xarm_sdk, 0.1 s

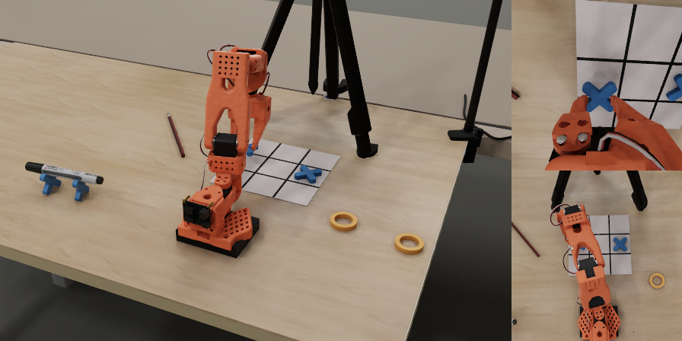R 192 59 41, -14 -3 -99, 7 -100 2, 25. Camera -677 -368 565, 78 36 -51, 42 -91 0
arm.set_servo_cartesian([192.5, 59.0, 41.2, 179.0, 8.2, 3.9])
arm.set_gripper_position(186)

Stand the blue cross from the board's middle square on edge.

arm.set_servo_cartesian([205.1, 50.1, 43.1, 180.0, 3.1, 2.3])
arm.set_gripper_position(96)
